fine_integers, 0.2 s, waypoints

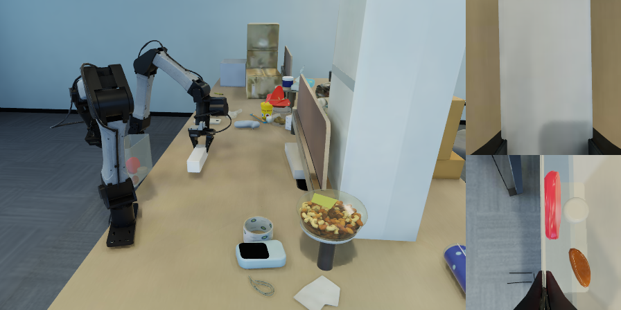R -49 -37 139, 24 39 -89, 95 -29 13, 2. L 263 79 63, -12 -39 -91, -95 30 -1, 41. Camera 160 -1172 577, 17 90 -39, 98 -18 0
-4901,-3697,13947,-23064,-17592,-6490,158,26337,7910,6330,16429,-22484,3564,4110

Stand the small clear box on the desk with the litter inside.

-3087,-3581,16164,-22265,-17141,-5887,0,28597,8379,5693,16493,-22385,3480,3552
